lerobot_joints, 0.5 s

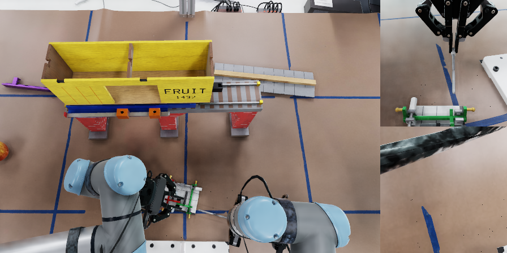R joints 7 -72 116 -91 95 -169, 179 -148 43, -1 0 -100, -96 27 1, 8. L joints -16 -130 -96 46 -246 -171, 228 13 43, -16 -69 -71, -97 22 0, 26. Camera 188 -17 806, 35 -1 -94, -1 -100 1
{"right_j1.pos": 6.8, "right_j2.pos": -71.8, "right_j3.pos": 116.5, "right_j4.pos": -91.4, "right_j5.pos": 95.1, "right_j6.pos": -169.3, "right_grip.pos": 9, "left_j1.pos": -16.2, "left_j2.pos": -130.2, "left_j3.pos": -96.0, "left_j4.pos": 45.9, "left_j5.pos": -246.3, "left_j6.pos": -171.0, "left_grip.pos": 29}

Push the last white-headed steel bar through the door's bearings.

{"right_j1.pos": 6.5, "right_j2.pos": -70.7, "right_j3.pos": 113.9, "right_j4.pos": -89.9, "right_j5.pos": 94.8, "right_j6.pos": -171.6, "right_grip.pos": 0, "left_j1.pos": -16.2, "left_j2.pos": -130.2, "left_j3.pos": -96.0, "left_j4.pos": 45.9, "left_j5.pos": -246.3, "left_j6.pos": -171.0, "left_grip.pos": 1}
